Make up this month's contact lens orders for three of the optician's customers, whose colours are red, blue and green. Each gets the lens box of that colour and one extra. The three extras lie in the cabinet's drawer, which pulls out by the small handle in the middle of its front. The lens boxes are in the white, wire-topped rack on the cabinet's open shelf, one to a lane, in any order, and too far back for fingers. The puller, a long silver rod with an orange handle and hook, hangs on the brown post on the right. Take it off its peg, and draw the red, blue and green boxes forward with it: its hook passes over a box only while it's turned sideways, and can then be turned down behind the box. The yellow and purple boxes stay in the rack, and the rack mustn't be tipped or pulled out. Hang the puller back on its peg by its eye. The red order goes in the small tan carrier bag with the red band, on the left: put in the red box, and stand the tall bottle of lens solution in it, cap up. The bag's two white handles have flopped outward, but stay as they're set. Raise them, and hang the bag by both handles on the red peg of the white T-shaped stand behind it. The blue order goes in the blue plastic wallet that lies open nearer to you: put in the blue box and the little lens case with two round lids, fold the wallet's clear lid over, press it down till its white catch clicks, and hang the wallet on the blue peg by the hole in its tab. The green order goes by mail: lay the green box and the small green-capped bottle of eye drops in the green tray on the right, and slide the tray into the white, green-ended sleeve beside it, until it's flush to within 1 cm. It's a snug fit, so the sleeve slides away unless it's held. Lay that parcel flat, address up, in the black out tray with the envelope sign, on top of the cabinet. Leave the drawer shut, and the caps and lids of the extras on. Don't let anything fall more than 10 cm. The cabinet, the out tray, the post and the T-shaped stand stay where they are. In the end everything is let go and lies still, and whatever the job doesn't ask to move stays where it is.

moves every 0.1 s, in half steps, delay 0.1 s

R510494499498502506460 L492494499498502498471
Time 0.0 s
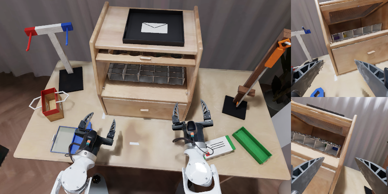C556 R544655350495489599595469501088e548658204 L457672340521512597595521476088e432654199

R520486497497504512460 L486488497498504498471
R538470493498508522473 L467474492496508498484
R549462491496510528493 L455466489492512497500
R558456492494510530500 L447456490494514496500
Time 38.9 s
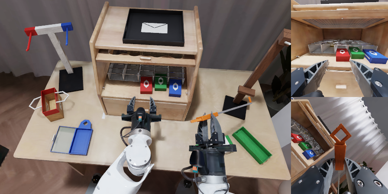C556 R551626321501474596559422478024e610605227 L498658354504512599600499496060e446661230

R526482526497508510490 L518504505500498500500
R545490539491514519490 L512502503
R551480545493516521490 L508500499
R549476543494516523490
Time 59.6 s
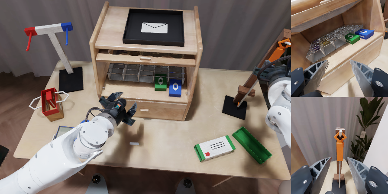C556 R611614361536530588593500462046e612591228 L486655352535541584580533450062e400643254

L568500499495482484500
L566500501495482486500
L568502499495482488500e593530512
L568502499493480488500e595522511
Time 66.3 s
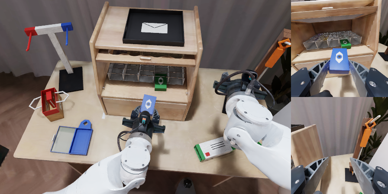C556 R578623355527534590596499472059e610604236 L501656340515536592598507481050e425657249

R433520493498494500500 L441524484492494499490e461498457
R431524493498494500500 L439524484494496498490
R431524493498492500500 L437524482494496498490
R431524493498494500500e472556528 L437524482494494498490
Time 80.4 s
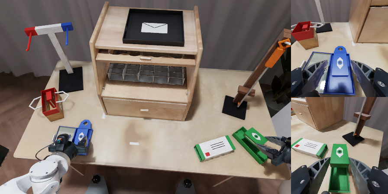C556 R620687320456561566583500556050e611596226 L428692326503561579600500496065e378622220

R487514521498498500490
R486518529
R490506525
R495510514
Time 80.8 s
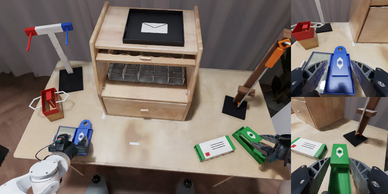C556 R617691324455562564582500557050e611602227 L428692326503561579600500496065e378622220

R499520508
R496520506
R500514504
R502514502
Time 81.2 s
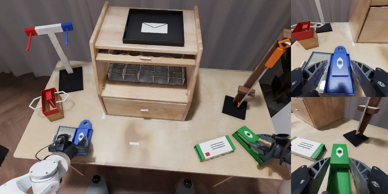C556 R617694326456562565583500556050e610606227 L428692326503561579600500496065e378622220

R500514500
R500514500
R500512498
R500512498
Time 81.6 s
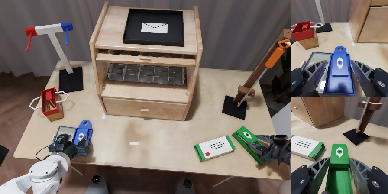C556 R617697326456562565583500556050e609608228 L428692326503561579600500496065e378622220

R500508500500500502517
R500504500500500502517
R502500500500500500511
hold
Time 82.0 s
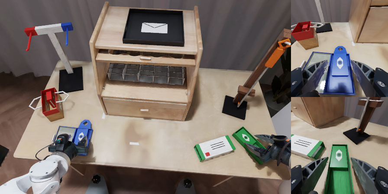C556 R617698326455561565583501556065e609610228 L428692326503561579600500496065e378622220

hold
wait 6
R500484500
R500468502
R482468505496502506464
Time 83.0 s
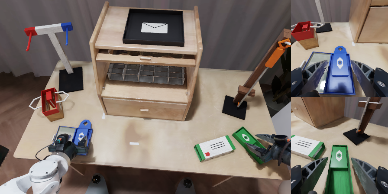C556 R617696326455561565583501556066e609608228 L428692326503561579600500496065e378622220

R460474507495504514464
R442486508493506519479
R435494511489506521500
R429496511490506523500
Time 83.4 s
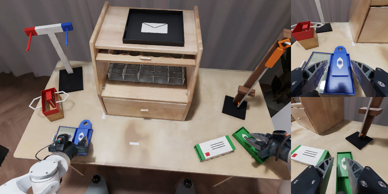C556 R609691327452560564584512553031e610604227 L428692326503561579600500496065e378622220

R431492515492508523500
R431494511492508523500
R431494511492506523500
R429496511490506525500
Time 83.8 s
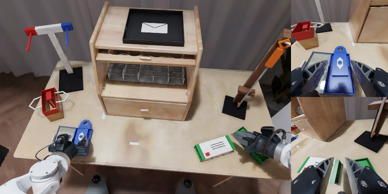C556 R595690330446555563584529546031e610604227 L428692326503561579600500496065e378622220

R431492515490508525500
R433488515492508523500
R431488513492508523500
R431490511490508523500
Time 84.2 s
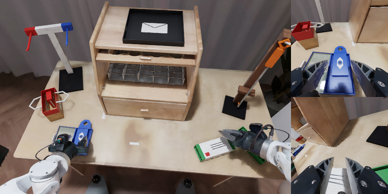C556 R581688333441550563580546538031e610607227 L428692326503561579600500496065e378622220

R431490511490508523500
R431486513492510525500
R431486513490510525500e492528495
R431488511490508523500e490530495
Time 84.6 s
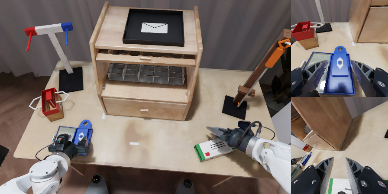C556 R568686335437545564573562528031e609610228 L428692326503561579600500496065e378622220

R433482513492510525500
R433486511490508525500
R432488509490508523500
R433488513492510523500
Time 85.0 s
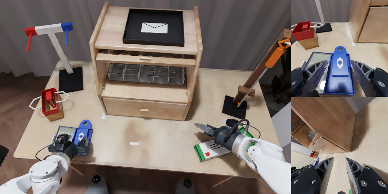C556 R554684338435539565563576518031e607616227 L428692326503561579600500496065e378622220

R431490511490508525500
R431492511490508525500
R433492513492510523500
R431494511492510523500
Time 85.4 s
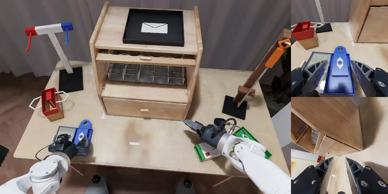C556 R541682340434532568550586508031e604623228 L428692326503561579600500496065e378622220

R430498509490508525500
R430498509490508525500e464554499
R433500511492508523500e460554499
R435498511492508523500
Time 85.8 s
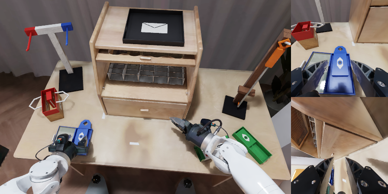C556 R526682343433526570535594498031e598632228 L428692326503561579600500496065e378622220

R445500510491508521500
R458500507495506514500
R466502504495506512500
R470502506495504512500
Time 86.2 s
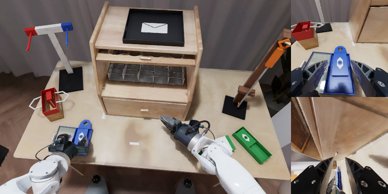C556 R516682344434521572523597492031e592640229 L428692326503561579600500496065e378622220

R472502504497502510500
R480502503496504506500
R482502503496504506500
R484500501
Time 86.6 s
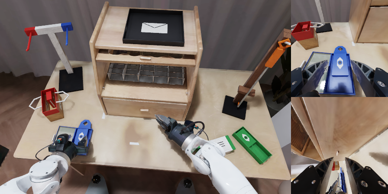C556 R511682345435519574516598489031e588643229 L428692326503561579600500496065e378622220

R488502501498502504500
R488502503496502504500
R484504501496502506500
R488502503
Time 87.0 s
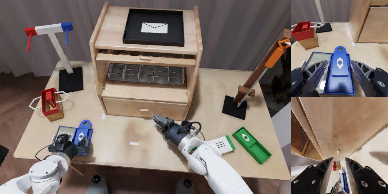C556 R508682346435518574513598488031e587644229 L428692326503561579600500496065e378622220

R496502502
R500502502
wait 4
R492502507
R487502515
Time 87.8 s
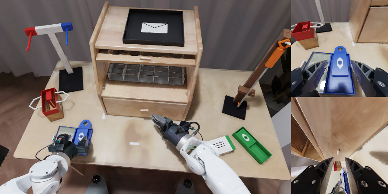C556 R507682346435517574512598487031e585645230 L428692326503561579600500496065e378622220

R479502521
R480504523
R481502521
R489502515
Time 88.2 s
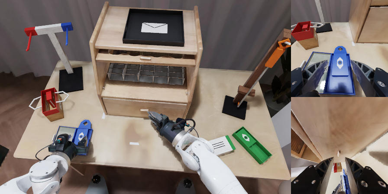C556 R503683350436517574511599487031e582648233 L428692326503561579600500496065e378622220

R489502511
R489504509
R489502509
R491504511
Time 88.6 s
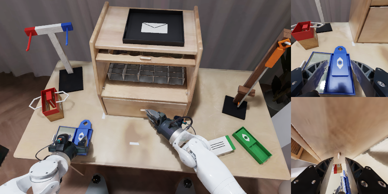C556 R501683353436517574511599487031e580649236 L428692326503561579600500496065e378622220

R495502508
R494502506
R492502507
R494502504500500500470
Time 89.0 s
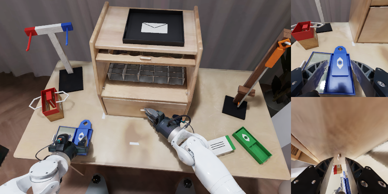C556 R500684354435517574511598487031e578649237 L428692326503561579600500496065e378622220

R500500504500502500470
R502500502500502500485
R502500500500500500492
R502500500500500500492
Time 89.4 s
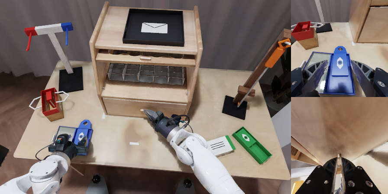C556 R499684355435517574511599487009e578650238 L428692326503561579600500496065e378622220

R502500502500500500492
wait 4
R500500494 L500492506496500498477
R499500486 L499484512494498494477
R498500468 L498460528487496489487
R495500454 L500448534481496485500
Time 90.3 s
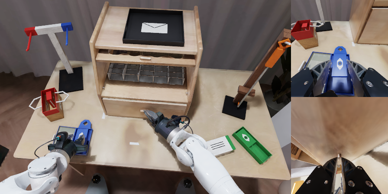C556 R499684353436517575511599487009e578650236 L428691327505566575600496497044e378622221

R494500444 L501436542483496485500
R494500438 L505442538481496485500
R494500436 L515444537481496487500
R494500436 L522450533481494489500
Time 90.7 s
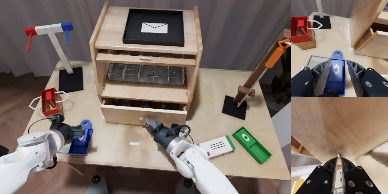C556 R498684342436517575511599487009e582648228 L429681333511577563599484502043e378623229

R494500436 L536456528481494491500
R494500436e509490451 L546460523481494493500
R494500436e507488449 L552464520483496493500
R494500436 L553466518483496493500
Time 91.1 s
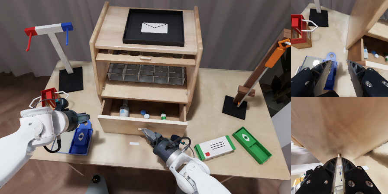C556 R497684330436517575511599487009e585646220 L437672338514585551597479509043e383630242

R494500436 L551468512482498495500e520490581
R494500436 L551468510484500497500e514474579
R493500434 L540472499484504507500
R493500434 L543474489485510509500
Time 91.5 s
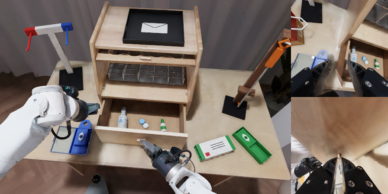C556 R496684317436517575511599487009e587642212 L448665339515590540597478513043e388628258

R494500436 L545476479487516513500e489420567
R494500436 L532480472489520521500e484398565
R496500440 L528484466492522523500
R496500448 L524488470493518519500
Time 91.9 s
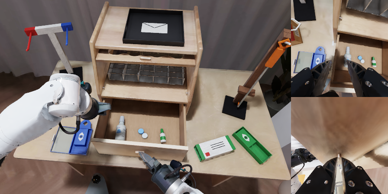C556 R494684305435517574511599487009e590638205 L457660334510595529599489503043e388615271

R497500460e500486474 L518492475495514514500
R498500468e498490476 L513494483497510510500
R498500474 L507496489496506506500e503464516
R498500478 L504498494498504504500
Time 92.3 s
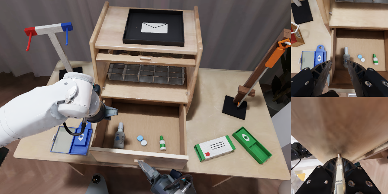C556 R494684297435517574511599487009e590635201 L461659330504597525600497494043e389605278

R499500482 L502498496498504504500
R499500482 L504498494
R499500488 L502498498e498466506
R499500488 Le496458506
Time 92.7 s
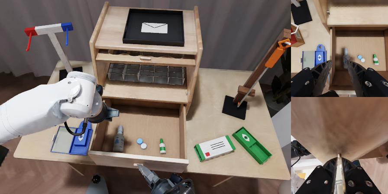C556 R493684294435517574511599487009e591633199 L462658329503597524600499491043e390602279

R499500484 L494500500
R499500486 L496502498
R499500492500500500520
R500500496500500500520 Le500478502
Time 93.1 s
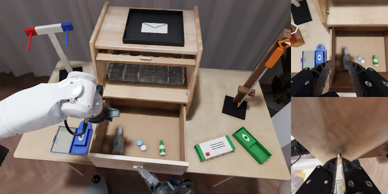C556 R493684292435517574511599487012e591633199 L462658329503597524600499491043e389598280

R498498496500500500514 Le500478502
R498498498
hold
hold
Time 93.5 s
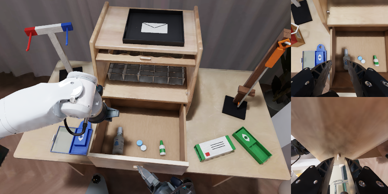C556 R494684292436517575512599487028e591632199 L461658329503597524600499491043e389596280

hold
hold
hold
hold
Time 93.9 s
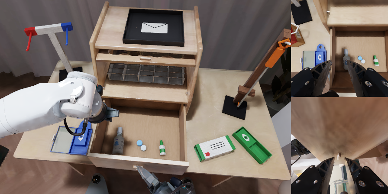C556 R493684292436517575511599487028e591632199 L461658329503597524600499491043e389595280

hold
R507498491 L504508502500500504500
R517496481 L506516504
R521496479 L513534509497498508500
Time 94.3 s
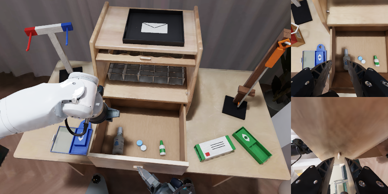C556 R494683291435517575511599488028e592631198 L462659329502597524600501491043e391595281

R521496479 L517550513493496513500e543486539
R513498487 L519558513493496513500e551482545
R506502496 L515556517495496514500
L517556515495496514500
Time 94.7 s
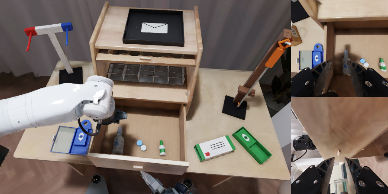C556 R497683287435517574511599487028e595627198 L466669331494598520600508494043e398594288

L515550513495496512500
L509536509497496508500e538486523
L507530508498496506500e535476520
L505524512499498508500
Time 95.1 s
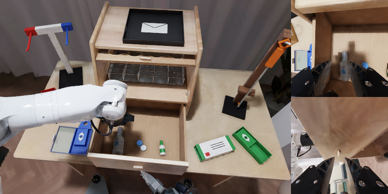C556 R497683287436517575511599487028e595627198 L469678333487598517599514496043e408595294

L507524508498498506500
L504518506498498504500
L502516504498500504500e523486510
L504512502e523480510
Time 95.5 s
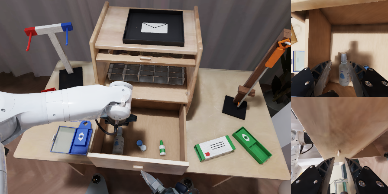C556 R497683287436517575511599487028e595627198 L470682334483597516598517497043e413595296

L502510506500500504500
L502514504498498504500
L504514504
L502510502
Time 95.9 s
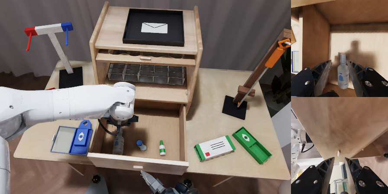C556 R497683287436517575511599487028e595627198 L471684335481597515598519498043e416593298

L502504500e512490505
Le510490503
hold
hold
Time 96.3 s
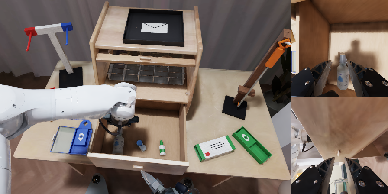C556 R497683287436517575511599487028e595627198 L471685335481597515598520498043e417592298

hold
L500510500
L500518500500500502500
L502536498
L502548500
